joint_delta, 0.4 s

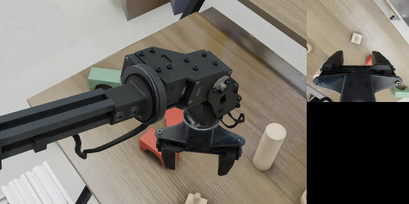R joints -3 -20 35 1 71 -46, 212 -5 145, 2 -4 -100, -69 72 -4, 53. Camera 21 -159 576, 38 47 -80, 78 -62 0

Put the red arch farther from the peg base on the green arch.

R573547479501476547500
